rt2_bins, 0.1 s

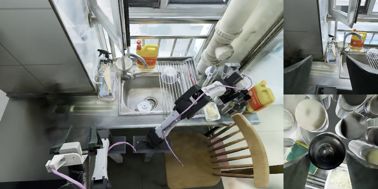R 260 -591 92, 23 -62 -75, -94 -35 1, 70. L -38 131 459, 98 9 18, 10 -100 0, 70. Camera -193 -47 962, 48 -3 -88, -3 -100 2

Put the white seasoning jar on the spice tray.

0 127 130 138 128 128 129 54 128 128 128 128 128 128 47
